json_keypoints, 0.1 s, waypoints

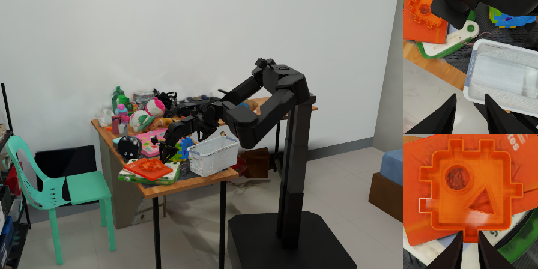R 583 35 57, 40 19 -89, 44 -90 0, 17. L 394 112 199, 32 -26 -91, -64 -77 0, 36. Camera 573 1720 809, -10 -93 -34, -99 11 0
{"right": {"points": [534.4, 12.0, 164.4, 574.8, 51.9, 57.1, 591.1, 18.6, 57.3]}, "left": {"points": [356.0, 143.4, 308.1, 376.4, 90.3, 198.8, 412.3, 133.7, 198.9]}}

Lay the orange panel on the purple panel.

{"right": {"points": [534.0, 11.0, 165.1, 576.0, 48.7, 58.0, 589.7, 20.6, 58.1]}, "left": {"points": [355.4, 142.1, 308.4, 376.1, 89.3, 198.8, 412.7, 134.1, 199.4]}}
